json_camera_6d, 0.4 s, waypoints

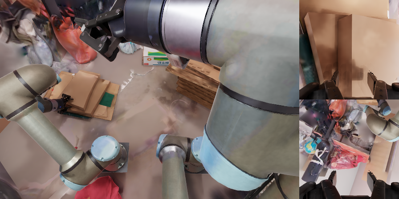R -95 -150 281, -76 -36 54, -48 87 -9, 60. L -564 24 1228, 20 -7 98, 31 -94 -13, 55. Camera 1202, 1 -49 -87
{"right": {"position": [-0.095, -0.150, 0.281], "rotation": [0.436, 0.327, 0.839, -0.480, 0.873, -0.091], "gripper": 0.060}, "left": {"position": [-0.564, 0.024, 1.228], "rotation": [-0.929, -0.328, 0.171, 0.308, -0.942, -0.133], "gripper": 0.055}}

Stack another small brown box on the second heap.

{"right": {"position": [-0.095, -0.150, 0.281], "rotation": [0.436, 0.329, 0.838, -0.480, 0.872, -0.092], "gripper": 0.060}, "left": {"position": [-0.561, 0.022, 1.237], "rotation": [-0.927, -0.332, 0.173, 0.312, -0.941, -0.134], "gripper": 0.012}}
